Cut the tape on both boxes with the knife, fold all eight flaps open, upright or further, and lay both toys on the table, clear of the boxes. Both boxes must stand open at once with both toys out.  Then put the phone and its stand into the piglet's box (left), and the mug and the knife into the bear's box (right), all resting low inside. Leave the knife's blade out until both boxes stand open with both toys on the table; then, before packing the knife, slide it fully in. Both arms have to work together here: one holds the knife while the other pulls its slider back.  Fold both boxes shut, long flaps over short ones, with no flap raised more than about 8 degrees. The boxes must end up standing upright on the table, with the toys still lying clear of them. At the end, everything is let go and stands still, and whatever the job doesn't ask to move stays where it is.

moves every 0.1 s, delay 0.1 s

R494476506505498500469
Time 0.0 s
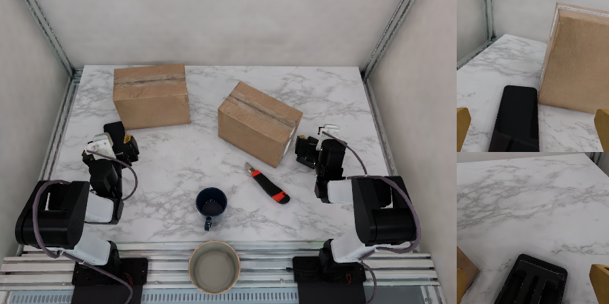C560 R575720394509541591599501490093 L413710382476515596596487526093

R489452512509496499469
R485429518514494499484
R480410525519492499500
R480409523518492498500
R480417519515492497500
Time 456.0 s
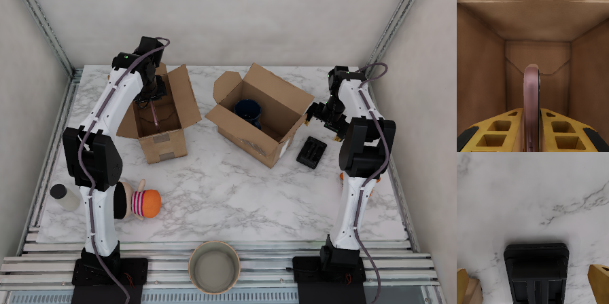C560 R580728405496600501585504448090 L440701413486591539595502530009

R498501484493500501500 L505539502499499495492
R498501484493500501500 L505536504501499495492
R498501484493500501500 L505535505501499495491
R498501484493500501500 L505524505502499495492
R498501485493500501500 L505520506502499496491
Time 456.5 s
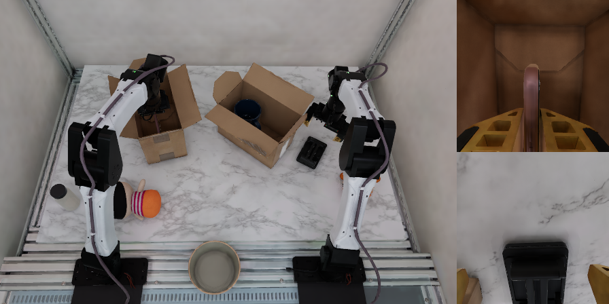C560 R580728404496600499585503448090 L441716412487593535595502530009

R499501489495500500500 L504522505501499496491
R499501493497500500500 L503520502500499496492
R499501496 L503522501499499497492
R499501497 L502523500498499497492
R499500497 L502522500498499497492
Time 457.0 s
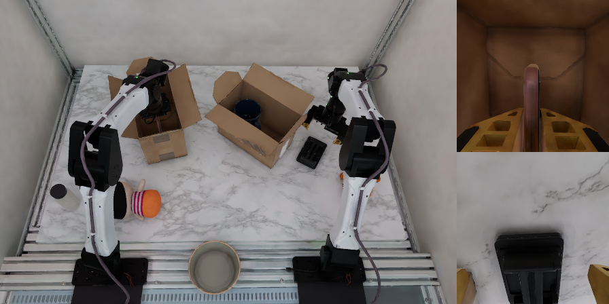C560 R580728401496600495585501448090 L441720413487592538595501530009

R500500497 L502523499497499497491
R500500497 L502524498497499497492
R500500498 L502524498497499497491
L502522498497499497491
R499500498 L502517497497499498492
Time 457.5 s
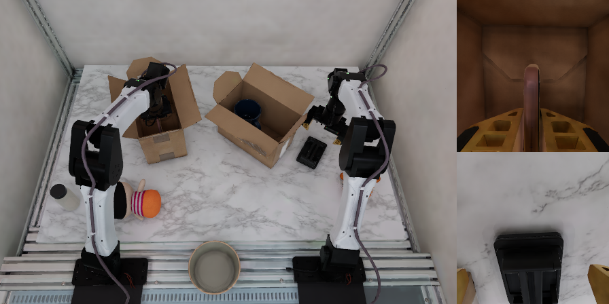C560 R580728401496600495585501448090 L441723414487591538595501530009

R500500498 L502511497497499499492
L502510496497499499492
L502511496497499499492
R499500498 L501511496497499499491
L500511496497499499492
L500511496497499499491
L501511496497499499492
L501511496497499499491
L501511496497499499492
L501511496497499499492
L501510496497499499492
L501510496497499499492
L500510496497499499492
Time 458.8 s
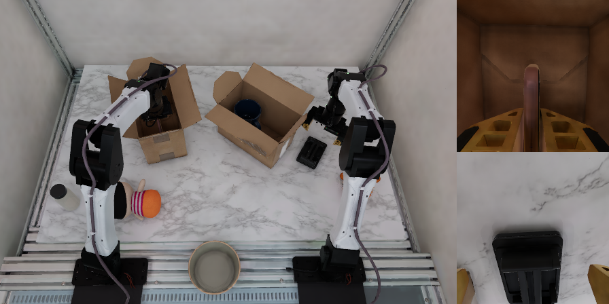C560 R580728401496600494585501447090 L441724414487592538595501530009

L501508497
L501508497
L501508497
L501507497
L501506497
L501506497
L501506497
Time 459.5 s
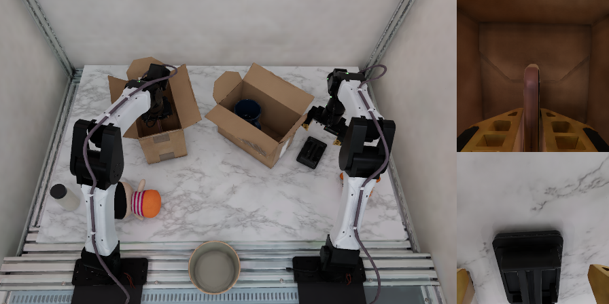C560 R580728401496600494585501448090 L441725414487592538595501530009

L501505497
L501504497
L501504497
L501504497
L501504497
L501503497
R500502500 L501504497
R499505500500499501500 L502504497
R498507501500498501500 L501503497
R498508503501497501500 L501503497
R497510505501496501500 L501503497
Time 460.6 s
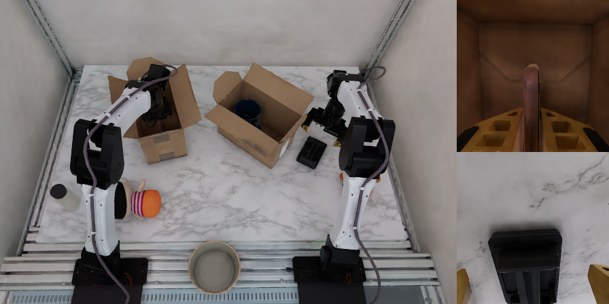C560 R580729399496600493585500448090 L441725414487592537595501530009

R497512506501496501500 L501504497
R497513507502495502500 L501504497
R497516507502496502500 L501503497
R497518507502496502500 L501503497
R497518509502496502500 L500503497
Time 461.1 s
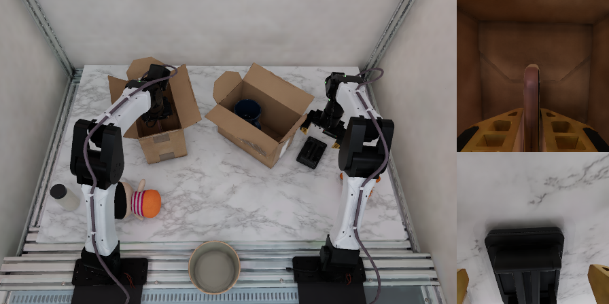C560 R579731398496599491586499449090 L441725414487592537595501530009

R496518510503496502500 L500503497
R496518510503496502500 L500503497
R496518509503497502500 L501503497
R497518510503497502500 L500503497
R498516510503497502500 L500503498
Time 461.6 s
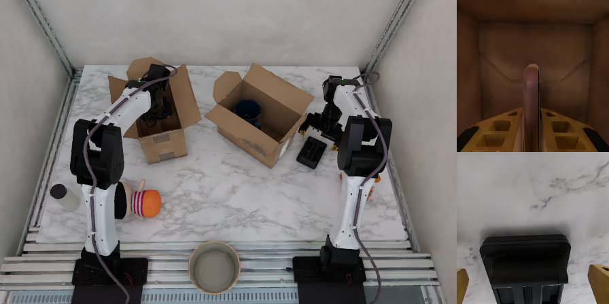C560 R579735398496599490587499450090 L441725414487592537595501530009

R498516510503497502500 L500503498
R497516509503497502500 L500503497
R497517509503498502500 L500503498
R497516509503498502500 L500503498
R497516509503498502500 L500503497
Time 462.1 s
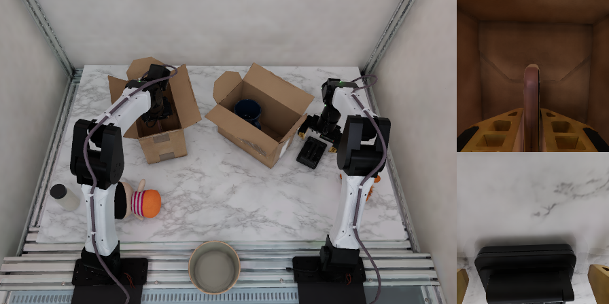C560 R579738398496599490587499451090 L441725414487592537595501531009

R498516510503498502500 L500503497
R498516509503498502500 L500503498
R500500500500500500500 L500503498
L500503497
R500500500 L501503497
R500499500 L500503497
R500498500 L500503497
R501497500 L500503498
R501497500 L500503498
R501497500500500500460 L500503498
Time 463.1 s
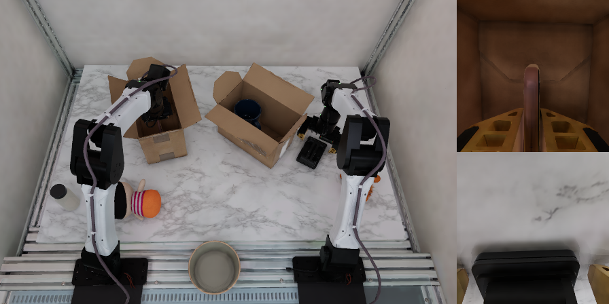C560 R579739398496599490587499451090 L441725414487592537595501531009

R501497500500500500460 L500503497
R501497501500500500460 L500503497
R500497501500500500460 L501503497
R500497501500500500460 L501503498
R500497501500500500460 L500503498
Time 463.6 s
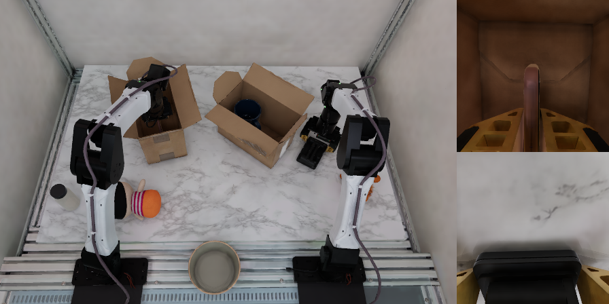C560 R579739398496599490587498451070 L441725414487592537595501531009

R500497501 L500503498
R500497501 L500503498
R500497502 L500503498
R500497502 L500503498
R500497503 L500503498
R500497503 L501503498
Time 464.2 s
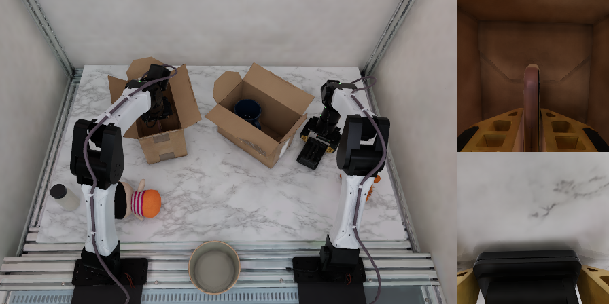C560 R579739397496599489587498451070 L441725414487592537595501531009

R500497503 L500503498
R500497503 L500503498
R500497503 L500503498
R500497503 L501503498
R500497503 L501503498
R500497504 L500503498
R500498504 L500503498
R500498503 L500503498
R500499502 L500503498
L500503498
L500503498
L500503498
L500503498
L500503498
L501502498
L500502498
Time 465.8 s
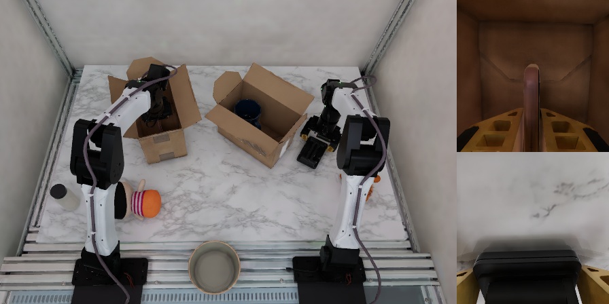C560 R579738398496599489587498451070 L441725414487592537595501531009

L500502498
L500502498
L500502498
R502491499 L500502498499500500514
R504482498 L499502498499500500514
R507474496 L499502498500500500512
R510469494 L498497500
R511465491 L498478502
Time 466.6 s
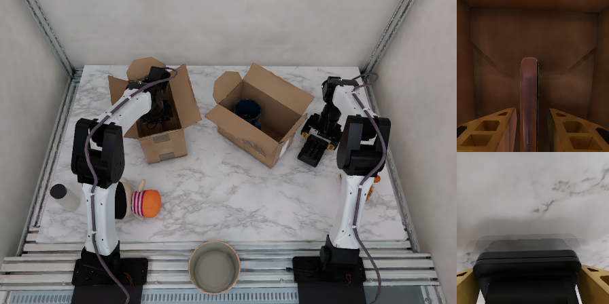C560 R579735398496599489587498451070 L442729412489593534595499531022

R514460490 L498461503503501502500
R515449495510497497490 L497450504504501502500
R514440501519496495490 L498441506505501501500
R514434501522495494490 L496441506506501502500
R515435500522496494490 L494441504505501503500
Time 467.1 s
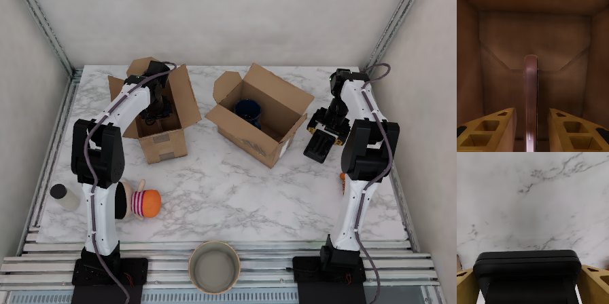C560 R581722396498600495587500451070 L442722412489594532595500532022

R517444504521497495490 L493445503505500504500
R518452505519498496490 L492449503505500504500
R517461505516499496490 L492458502505500504500
R514456506518499497490 L490455500506498503500
R510447508521499498490 L490449500507497503500
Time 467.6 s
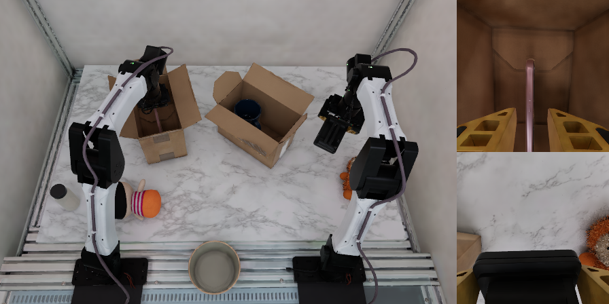C560 R585702396501599514588506453070 L442710413490594533595499532022

R508436509525500499490 L492440500511500503500
R506429511527500500490 L494435500514502503500
R505425512528501500490 L495436496514504504500
R505426511527501500490 L496427494517505503500
R504446509521501500490 L495428497518504503500
